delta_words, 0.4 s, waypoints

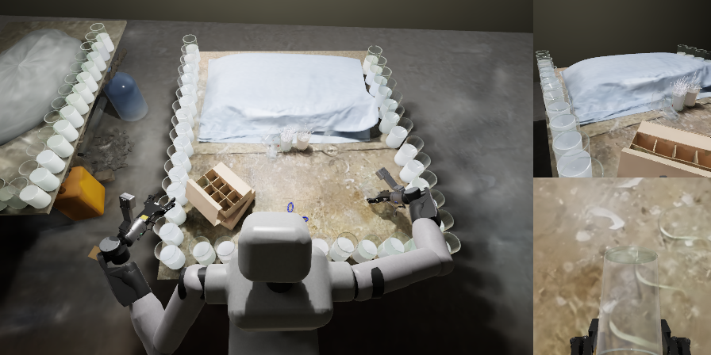R 530 1233 624, -26 86 44, 86 0 50, 63. L -398 982 492, 36 31 88, 93 -5 -36, 70. Camera 1265, 0 86 51, 100 0 0

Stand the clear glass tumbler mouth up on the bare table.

R left 5 up 18 away 3 ccw 2 tipright 2 close 18
